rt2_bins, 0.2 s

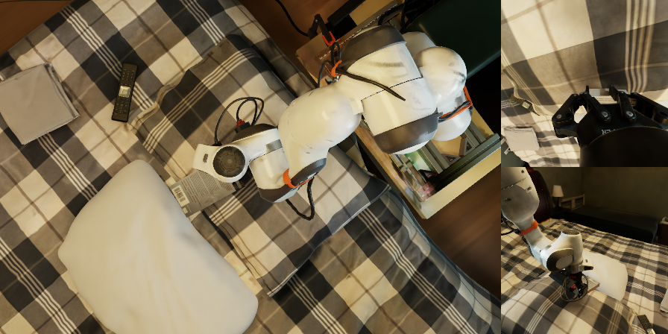R 462 -138 135, -1 -7 -100, 10 99 -7, 52. Camera 484 -16 1593, -5 -6 -100, -82 58 1

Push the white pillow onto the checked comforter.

0 137 123 127 131 128 142 103
